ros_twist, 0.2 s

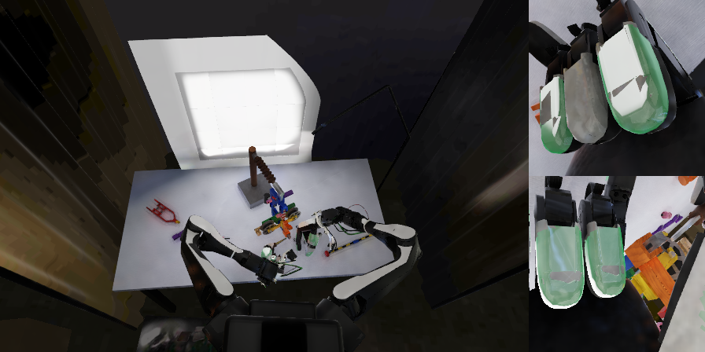R 281 -110 53, -70 69 -18, -60 -43 67, 49, tips 43 113 76, 49 39 82, 24 79 11, 36 79 -5, 51 78 -21. L 280 28 81, 93 24 -29, -24 -22 -94, 15, tips 22 -96 66, 22 -52 69, 16 -78 7, 32 -76 -5, 50 -74 -17. Camera -192 45 1306, 56 2 -83, 3 -100 0

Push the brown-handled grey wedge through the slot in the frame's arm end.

right_twist: {linear: {x: 0.000, y: 0.000, z: 0.000}, angular: {x: 0.00, y: 0.00, z: 0.00}}
right_gripper: {position: 0.055}
right_thumb: {thumb_x: 0.000, thumb_y: 0.000, thumb_z: 0.000}
right_index: {index_x: 0.000, index_y: 0.000, index_z: 0.000}
right_middle: {middle_x: 0.000, middle_y: 0.000, middle_z: 0.000}
right_ring: {ring_x: 0.000, ring_y: 0.000, ring_z: 0.000}
right_little: {little_x: 0.000, little_y: 0.000, little_z: 0.000}
left_twist: {linear: {x: 0.018, y: 0.019, z: -0.009}, angular: {x: 0.36, y: -0.25, z: 0.10}}
left_gripper: {position: 0.000}
left_thumb: {thumb_x: 0.000, thumb_y: 0.000, thumb_z: 0.000}
left_index: {index_x: 0.000, index_y: 0.000, index_z: 0.000}
left_middle: {middle_x: 0.000, middle_y: 0.000, middle_z: 0.000}
left_ring: {ring_x: 0.000, ring_y: 0.000, ring_z: 0.000}
left_little: {little_x: 0.000, little_y: 0.000, little_z: 0.000}
